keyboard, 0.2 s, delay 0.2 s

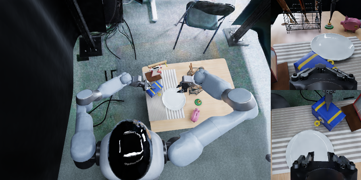R 348 1245 411, -28 96 2, 3 -1 100, 36. L 179 1311 446, 82 57 -5, -6 0 -100, 0. Camera 1393, 1 95 31, 100 -1 0

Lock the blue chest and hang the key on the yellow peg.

R> a26 f12 s3 j4
